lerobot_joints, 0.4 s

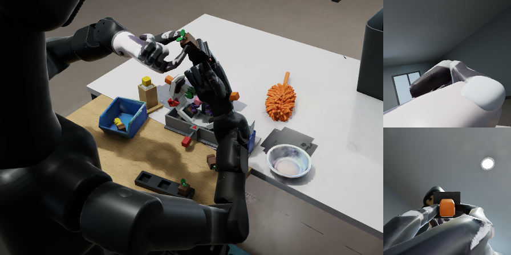R joints -45 -11 20 13 92 11 46, 399 -87 403, -43 -6 90, 65 68 36, 19, tips -14 92 166, -12 129 173, -20 98 121, -39 101 117, -57 106 111. L joints -76 37 -45 -15 125 2 39, 354 -74 457, 49 -75 45, -68 -65 -34, 22, tips 8 101 163, 7 146 175, 24 114 117, 31 107 108, 55 106 110. Camera -214 -485 834, 62 44 -65, 57 -82 -2
{"right_j1.pos": -45.1, "right_j2.pos": -10.6, "right_j3.pos": 19.7, "right_j4.pos": 13.0, "right_j5.pos": 92.0, "right_j6.pos": 10.9, "right_j7.pos": 46.2, "right_grip.pos": 24, "right_thumb_x.pos": -14.3, "right_thumb_y.pos": 91.5, "right_thumb_z.pos": 165.6, "right_index_x.pos": -12.3, "right_index_y.pos": 128.9, "right_index_z.pos": 172.7, "right_middle_x.pos": -20.1, "right_middle_y.pos": 98.5, "right_middle_z.pos": 121.2, "right_ring_x.pos": -39.3, "right_ring_y.pos": 100.6, "right_ring_z.pos": 116.9, "right_little_x.pos": -57.1, "right_little_y.pos": 106.4, "right_little_z.pos": 111.2, "left_j1.pos": -75.9, "left_j2.pos": 36.8, "left_j3.pos": -45.4, "left_j4.pos": -15.1, "left_j5.pos": 125.1, "left_j6.pos": 2.3, "left_j7.pos": 38.6, "left_grip.pos": 27, "left_thumb_x.pos": 7.9, "left_thumb_y.pos": 101.5, "left_thumb_z.pos": 163.1, "left_index_x.pos": 7.0, "left_index_y.pos": 146.3, "left_index_z.pos": 175.2, "left_middle_x.pos": 24.0, "left_middle_y.pos": 113.7, "left_middle_z.pos": 116.9, "left_ring_x.pos": 30.9, "left_ring_y.pos": 106.5, "left_ring_z.pos": 108.3, "left_little_x.pos": 54.8, "left_little_y.pos": 106.0, "left_little_z.pos": 110.1}

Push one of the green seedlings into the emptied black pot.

{"right_j1.pos": -45.1, "right_j2.pos": -10.8, "right_j3.pos": 19.7, "right_j4.pos": 12.8, "right_j5.pos": 91.8, "right_j6.pos": 10.7, "right_j7.pos": 46.2, "right_grip.pos": 0, "right_thumb_x.pos": -14.3, "right_thumb_y.pos": 91.4, "right_thumb_z.pos": 165.6, "right_index_x.pos": -12.3, "right_index_y.pos": 128.8, "right_index_z.pos": 172.6, "right_middle_x.pos": -20.1, "right_middle_y.pos": 98.5, "right_middle_z.pos": 121.2, "right_ring_x.pos": -39.3, "right_ring_y.pos": 100.6, "right_ring_z.pos": 116.9, "right_little_x.pos": -57.1, "right_little_y.pos": 106.4, "right_little_z.pos": 111.2, "left_j1.pos": -75.5, "left_j2.pos": 36.3, "left_j3.pos": -45.8, "left_j4.pos": -14.1, "left_j5.pos": 125.8, "left_j6.pos": 3.0, "left_j7.pos": 39.2, "left_grip.pos": 0, "left_thumb_x.pos": 7.9, "left_thumb_y.pos": 101.4, "left_thumb_z.pos": 163.1, "left_index_x.pos": 7.0, "left_index_y.pos": 146.1, "left_index_z.pos": 175.2, "left_middle_x.pos": 24.0, "left_middle_y.pos": 113.7, "left_middle_z.pos": 116.9, "left_ring_x.pos": 30.9, "left_ring_y.pos": 106.5, "left_ring_z.pos": 108.3, "left_little_x.pos": 54.8, "left_little_y.pos": 106.1, "left_little_z.pos": 110.0}
